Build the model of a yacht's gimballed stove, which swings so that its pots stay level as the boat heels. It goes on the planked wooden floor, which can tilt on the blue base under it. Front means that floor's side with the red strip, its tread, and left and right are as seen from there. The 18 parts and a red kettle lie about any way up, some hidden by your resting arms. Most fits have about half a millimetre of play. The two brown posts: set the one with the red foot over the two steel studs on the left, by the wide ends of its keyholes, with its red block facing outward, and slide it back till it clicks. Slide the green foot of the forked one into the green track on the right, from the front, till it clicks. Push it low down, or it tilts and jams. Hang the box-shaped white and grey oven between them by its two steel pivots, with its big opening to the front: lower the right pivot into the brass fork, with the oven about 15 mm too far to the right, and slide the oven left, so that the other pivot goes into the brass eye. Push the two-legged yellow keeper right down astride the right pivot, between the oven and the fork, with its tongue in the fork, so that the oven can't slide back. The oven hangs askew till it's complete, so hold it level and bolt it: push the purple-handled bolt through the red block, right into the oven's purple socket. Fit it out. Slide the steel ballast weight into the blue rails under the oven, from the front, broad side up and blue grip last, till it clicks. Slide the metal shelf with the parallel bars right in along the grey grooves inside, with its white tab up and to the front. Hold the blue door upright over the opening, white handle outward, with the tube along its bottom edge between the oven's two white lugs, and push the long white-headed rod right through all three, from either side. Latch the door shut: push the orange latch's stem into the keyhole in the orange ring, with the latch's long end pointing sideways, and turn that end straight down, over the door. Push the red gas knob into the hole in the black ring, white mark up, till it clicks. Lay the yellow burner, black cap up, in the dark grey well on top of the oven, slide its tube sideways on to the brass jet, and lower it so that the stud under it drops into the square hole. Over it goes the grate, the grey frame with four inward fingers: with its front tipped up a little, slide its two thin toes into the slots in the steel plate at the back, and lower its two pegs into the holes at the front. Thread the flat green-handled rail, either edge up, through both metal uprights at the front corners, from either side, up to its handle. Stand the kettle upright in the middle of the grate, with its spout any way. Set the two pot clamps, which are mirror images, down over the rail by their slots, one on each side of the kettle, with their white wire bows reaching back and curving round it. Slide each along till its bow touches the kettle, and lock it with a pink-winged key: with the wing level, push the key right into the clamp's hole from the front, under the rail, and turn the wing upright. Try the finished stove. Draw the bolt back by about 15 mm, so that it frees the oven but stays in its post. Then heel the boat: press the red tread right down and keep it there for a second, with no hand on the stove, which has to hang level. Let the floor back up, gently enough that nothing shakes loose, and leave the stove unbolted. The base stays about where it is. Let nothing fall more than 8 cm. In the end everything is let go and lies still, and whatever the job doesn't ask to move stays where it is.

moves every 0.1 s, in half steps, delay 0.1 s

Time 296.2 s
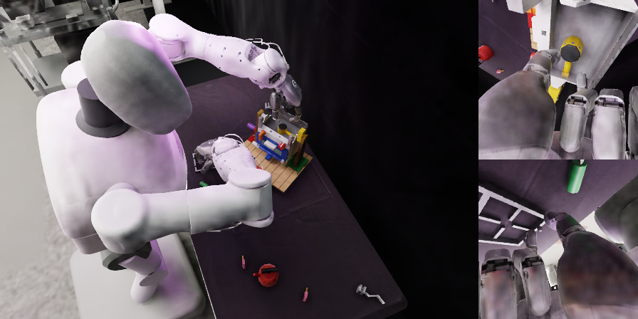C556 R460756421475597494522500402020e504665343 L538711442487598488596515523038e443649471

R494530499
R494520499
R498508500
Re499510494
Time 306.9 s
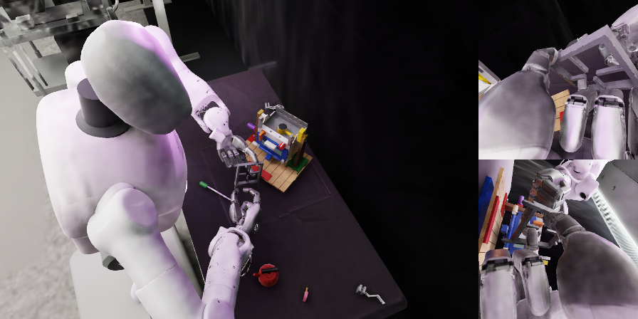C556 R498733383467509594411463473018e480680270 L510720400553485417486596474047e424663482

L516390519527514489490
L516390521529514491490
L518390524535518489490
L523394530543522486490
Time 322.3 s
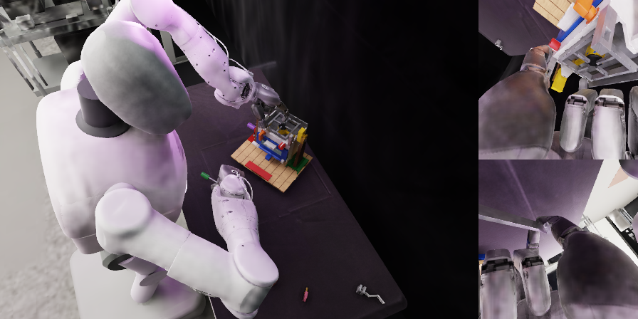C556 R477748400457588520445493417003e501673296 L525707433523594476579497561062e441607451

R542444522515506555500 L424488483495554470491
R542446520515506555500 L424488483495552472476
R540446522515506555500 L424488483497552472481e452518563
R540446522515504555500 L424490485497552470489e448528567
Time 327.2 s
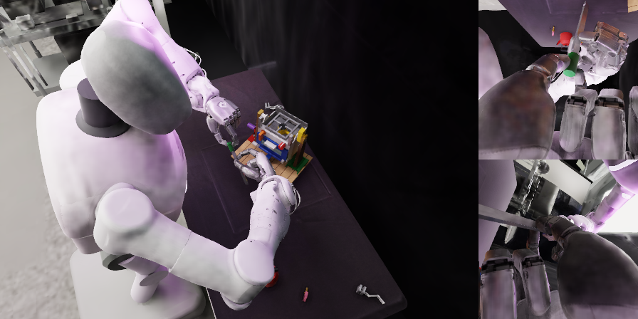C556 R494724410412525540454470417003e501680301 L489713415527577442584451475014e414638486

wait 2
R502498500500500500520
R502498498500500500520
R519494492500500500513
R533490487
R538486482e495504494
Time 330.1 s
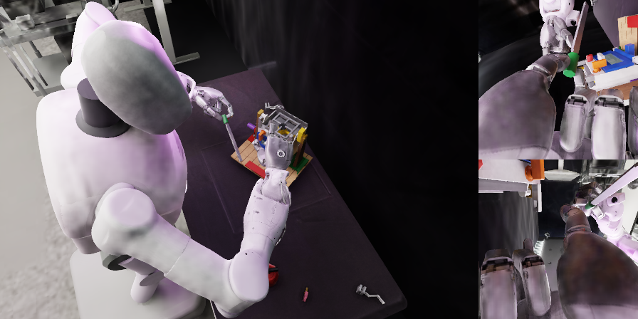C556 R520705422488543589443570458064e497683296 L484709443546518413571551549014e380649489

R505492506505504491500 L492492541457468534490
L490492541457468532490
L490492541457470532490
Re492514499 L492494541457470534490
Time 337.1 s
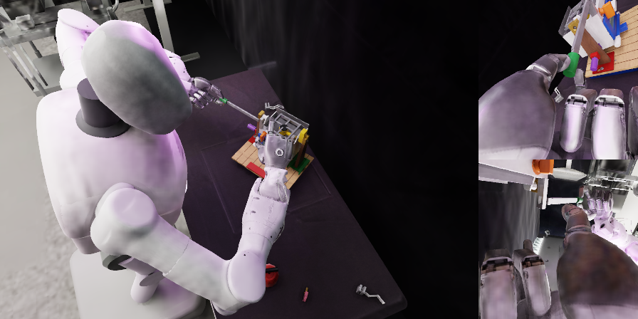C556 R521704423493541591446575462067e496687297 L482710467589504455493600495013e365651484

L503500506
hold
hold
hold
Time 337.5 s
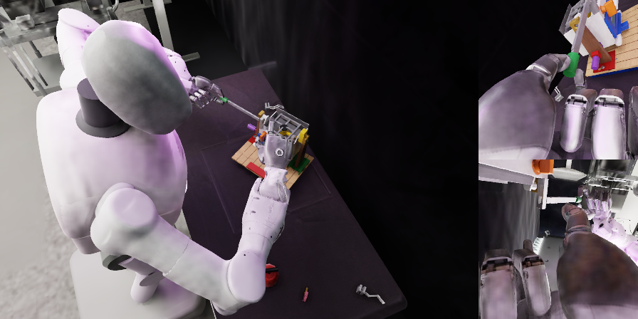C556 R521704423493541591446575462068e496687297 L483710468589505455492600495013e366651484

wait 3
L502500498
L504500496
L506500495
L506500495
L506500495
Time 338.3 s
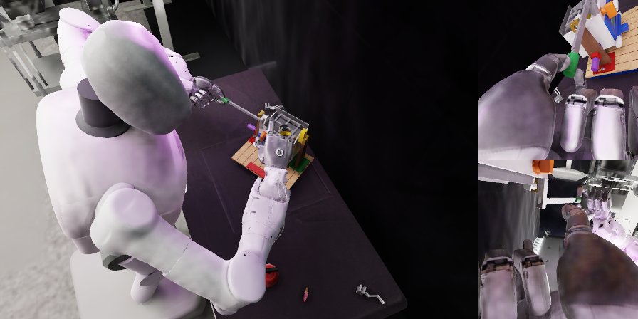C556 R521704423493541591446575462068e496687297 L483710467589504455492600494013e367650485

L504502496
L504502496
L504500496
L506500495
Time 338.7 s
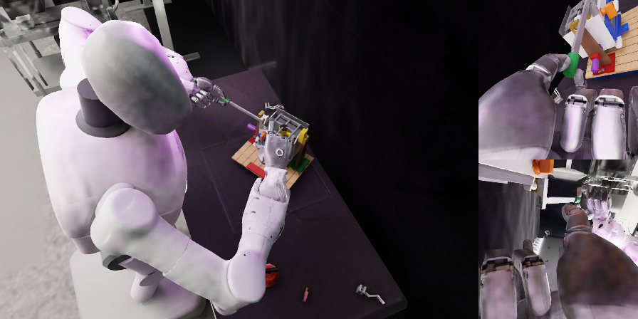C556 R521704423493541591446575462068e496687297 L484710466589505455492600494013e368650485

L504500496
L504500496
L506500495
L505500493
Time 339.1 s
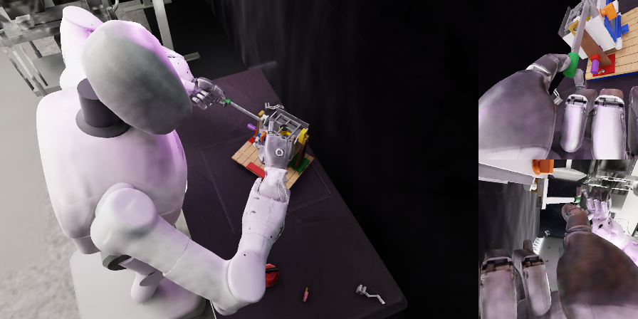C556 R521704423493541591446575462068e496687297 L485710466589505455492600494013e369650486

L504500496
hold
hold
hold
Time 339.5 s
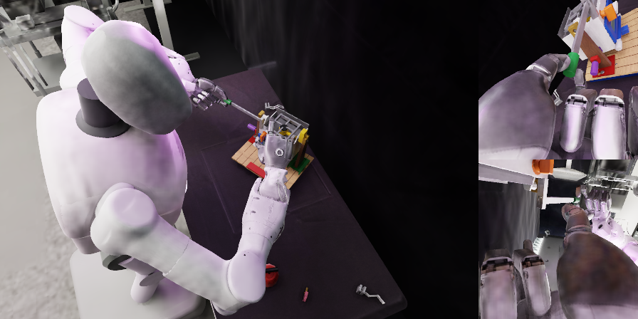C556 R521704423493541591446575462068e496687297 L486710465589505455492600494013e370650486

hold
L502500498
L506500495
L506502495
L506502495
L506500495
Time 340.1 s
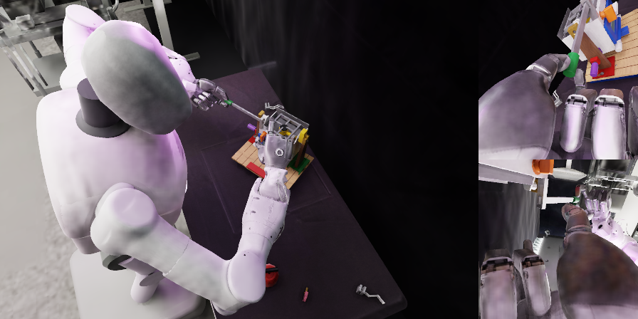C556 R521704423493541591446575462068e496687297 L487710464589504455492600494013e371649486

L506500495
L506500495
L506500495
L506500495
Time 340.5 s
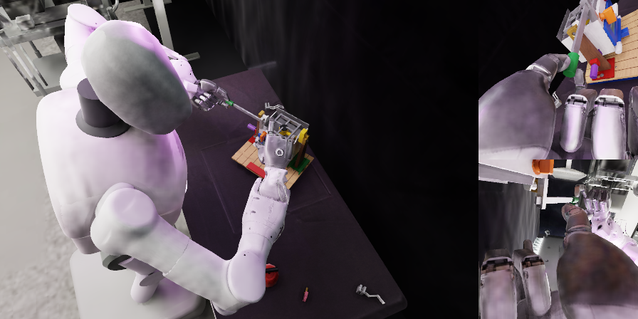C556 R521704423493541591446575462068e496687297 L488710463589504455492600494013e373649487

hold
hold
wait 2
L506500495
L511500491
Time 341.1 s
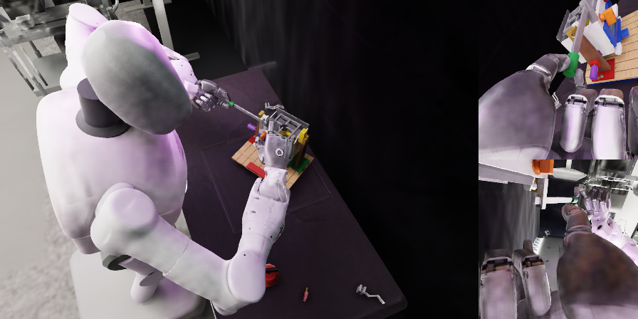C556 R521704423493541591446575462068e496687297 L489710463589505455492600494013e374648487

L513500489
L511500491
L509500493
L509502493
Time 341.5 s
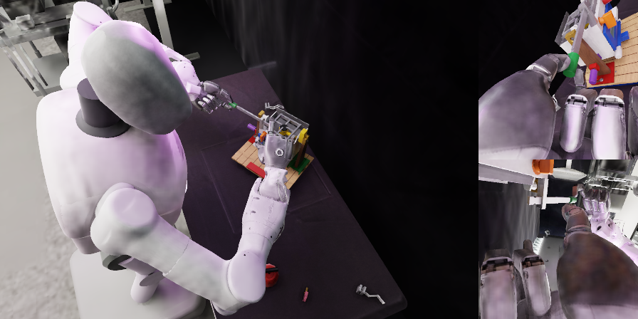C556 R521704423493541591446575462068e496687297 L491710460589505455492600494013e377648488

L507502493
L507500493
L508500495
L506500495
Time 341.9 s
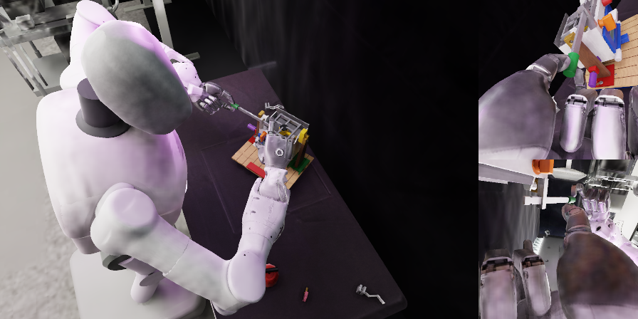C556 R521704423493541591446575462068e496687297 L493710459589504455492600494013e379647489

L504500496
L506500495
L506500495
L506500495
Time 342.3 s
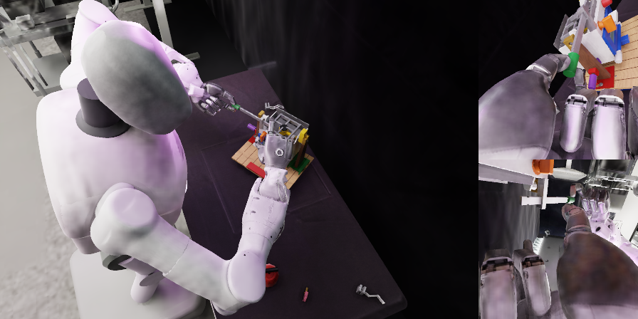C556 R521704423493541591446575462068e496687297 L494710458589505455492600494013e381647489

L506500495
L506500495
L506500495
L506500495
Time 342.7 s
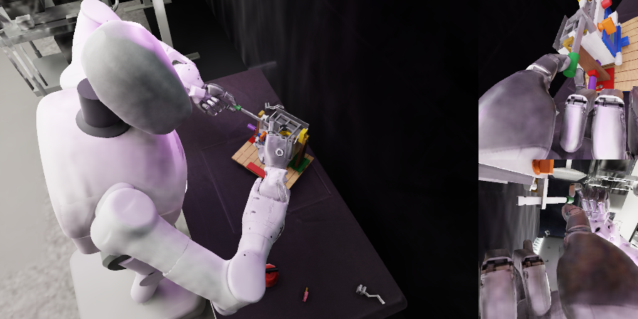C556 R521704423493541591446575462068e496687297 L495710457589505455492600494013e383647489

L506500495
L504502498
hold
hold
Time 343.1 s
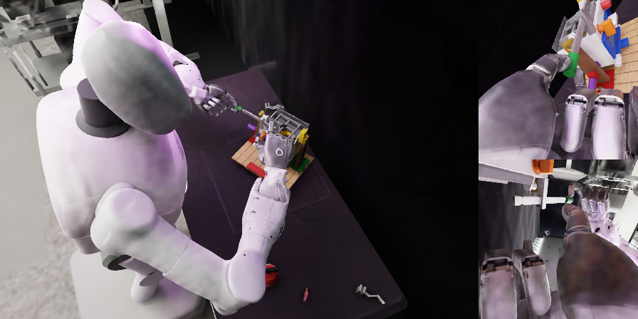C556 R521704423493541591446575462068e496687297 L496710457589505455492600494013e384646490

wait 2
R504498498505502510500 L509500493
R508496495510504519500 L517500486
R515490489518506536500 L519500484
R523486484523510550500 L519500484
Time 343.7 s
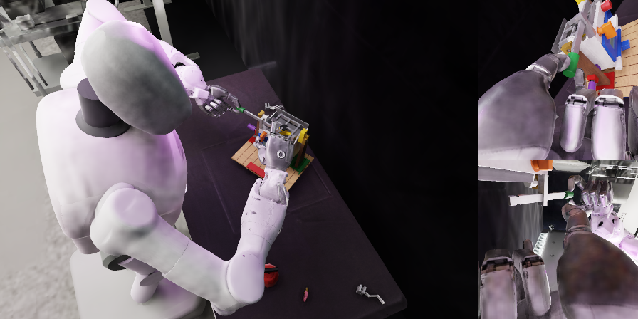C556 R522703422491535593437570467068e494689297 L498710455589504455492600494013e387646490

R525486484525510554500 L519500484
R523486484527510556500 L519500484
R523490484525510556500 L519500484
R523492484525510554500 L519500484
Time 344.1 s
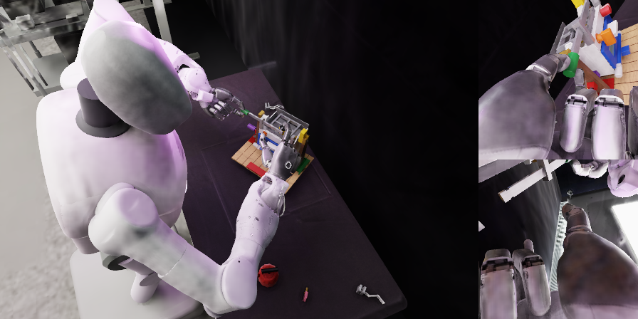C556 R527700418488512599411543485068e490694296 L502710452589504455492600494013e393645490

R523498484525510554500e464540499 L519500484502502498490
R523502484525510556500e462542502 L521500484
R523508484526510558500 L521500484
R523512484525510556500 L519500484
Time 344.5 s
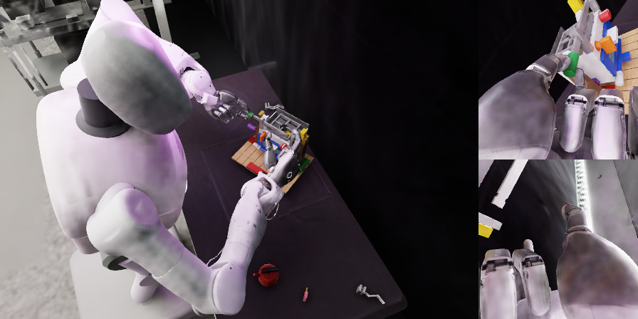C556 R532699415496489599400505497068e483702296 L506710448589504454493600495013e398645490

R521516484525510556500 L511500491
R521518484525510556500
R523520484525510556500
R524522482525510556500
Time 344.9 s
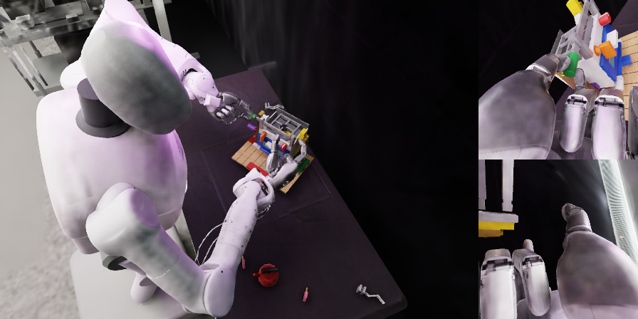C556 R537702411512471595407463501068e477708297 L508710447589504454493600495013e401645490

R517516486520508540500
R511510493512506525500
R506504497505504512500
hold
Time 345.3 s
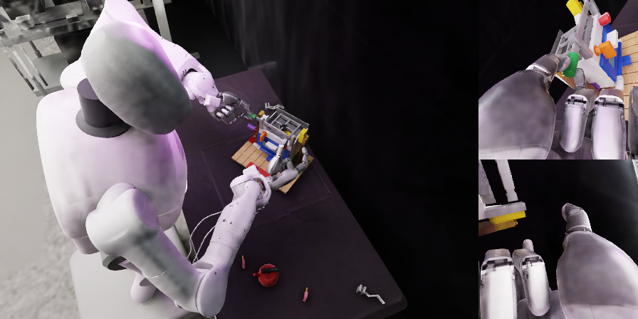C556 R541705409526464590420440499068e472711299 L508710447589504454493600495013e401645490

hold
hold
L500500498502498500490
hold
hold
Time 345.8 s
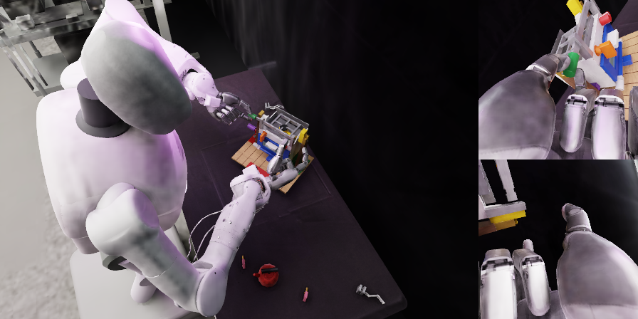C556 R541705409526464590420440500068e472712299 L508710447589504455493600496013e401645490

hold
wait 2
L504500498
L506500495
L504500496
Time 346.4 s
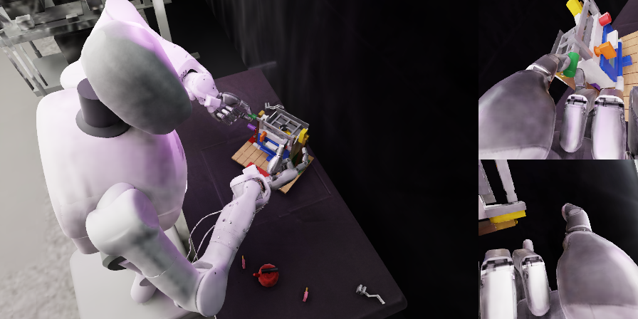C556 R541705409526464590420440500068e472712299 L509710446589504455493600496013e402645490

L504500498
L506500495
L504500496
hold
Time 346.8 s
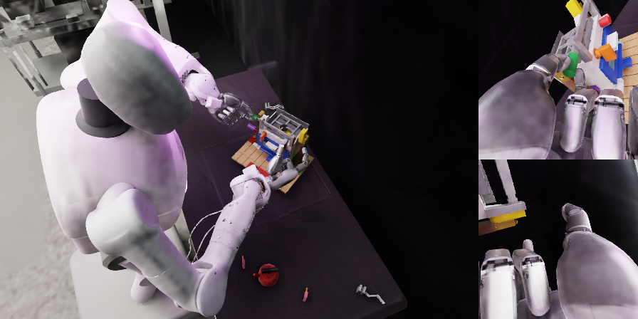C556 R541705409526465590420440500068e472712299 L510710446589504455493600496013e403645490

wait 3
L504500498
L506500497
L506500497
L504500496
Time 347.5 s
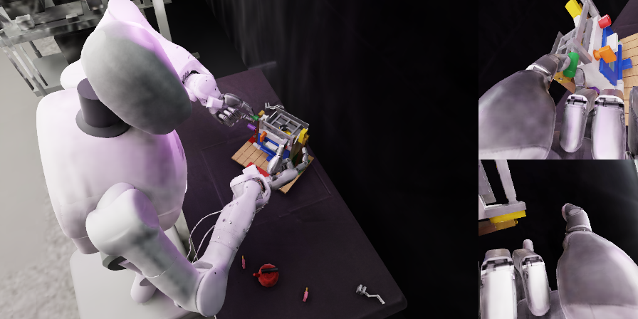C556 R541705409526465590420440500068e472712299 L510710445589504455493600496013e404645489

L506500495
L506500497
hold
hold
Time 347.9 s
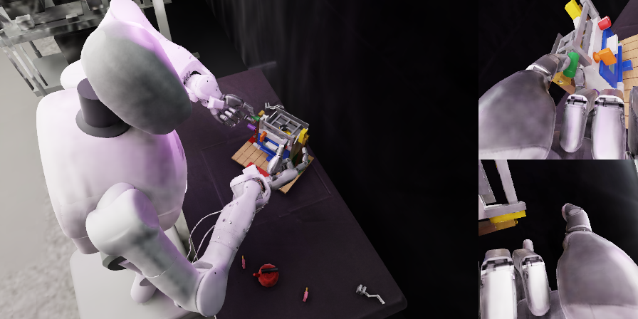C556 R541705409526465590420440500068e472712299 L511710444589504455493600496013e406646489

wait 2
L502500498
L504500496
L506500495
hold
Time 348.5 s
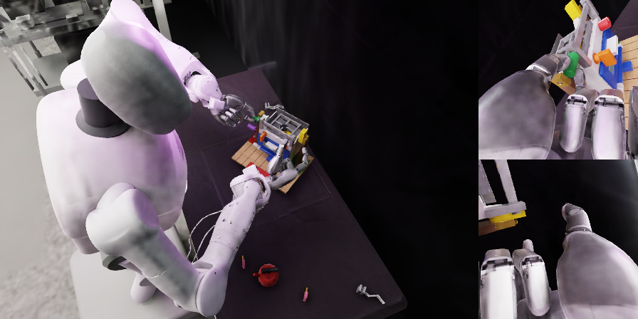C556 R541705409526465590420440500068e472712299 L512710444589504455493600496013e406646489

hold
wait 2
L496500498500500502527
L494500497500500500527
L479498488500500500519
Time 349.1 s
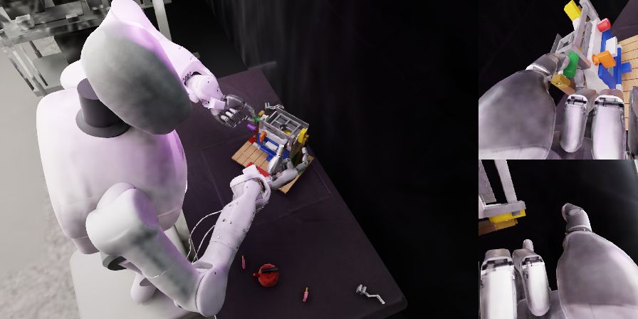C556 R541705409526465590420440500068e472712299 L512710443589505455493600496024e406646489

L464498481
L462498482
L464496481
L481498490
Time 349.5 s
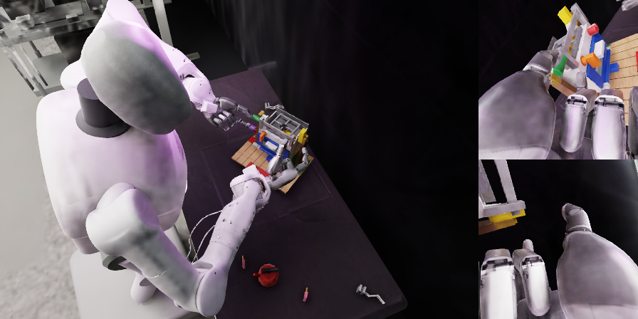C556 R541705409526465590420440500068e472712299 L505709439589505455493600496034e402646490

L496500498
hold
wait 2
R494504482498498496500
R487508467493498491500
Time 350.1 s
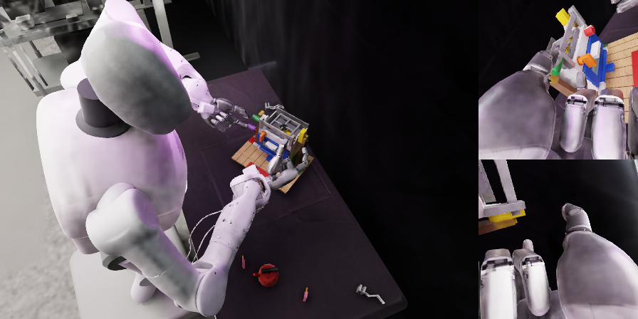C556 R541706408526465590420440500068e471711297 L504709439589505455493600496034e401646490

R476518436486498479500
R465524413481496472500
R463526405479496470496
R461526405481496470500
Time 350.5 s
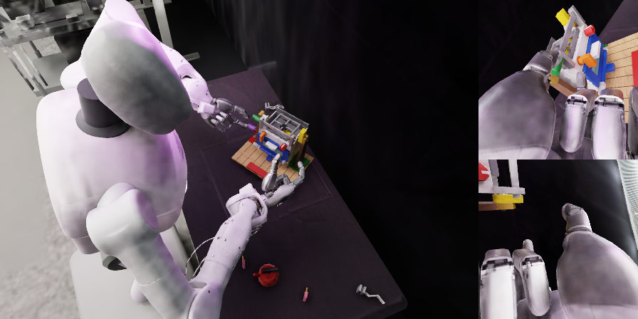C556 R535709394519471594411454504068e468706284 L504709439589505455493600496034e401646490

R461526405481494470500
R463526405479494470500
R465526403477496470500e466446437
R465526403475494472500e460448444
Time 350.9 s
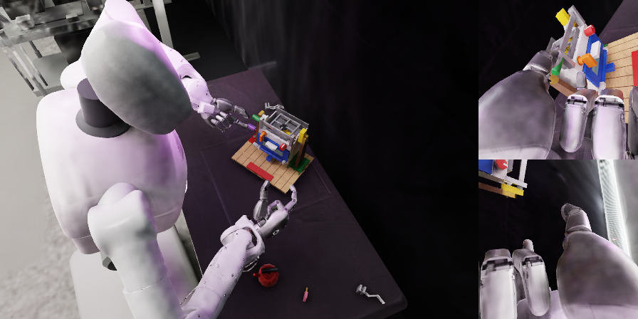C556 R526715373510482598403477506066e463694268 L504709439589505455493600496035e401646490

R470528402466492477500
R476530402458490480500
R483530405450488485500
R487532407445490489500
